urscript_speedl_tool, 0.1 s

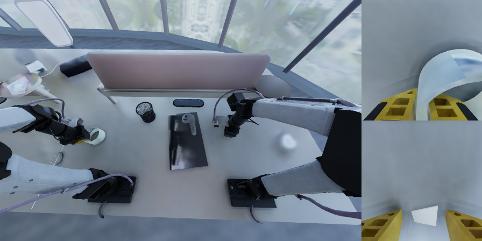R 265 547 220, 2 100 1, 26 -2 97, 46. L -515 533 160, 2 100 0, 88 -1 48, 7. Camera 560, 0 89 45, 100 0 0

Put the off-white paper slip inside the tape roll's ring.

speedl(in_tool([0.001, -0.004, -0.021, -0.01, 0.02, -0.05]), a=5) # right
rq_move(142) # right
speedl(in_tool([0.014, -0.002, -0.102, 0.03, 0.09, 0.00]), a=5) # left
rq_move(247) # left
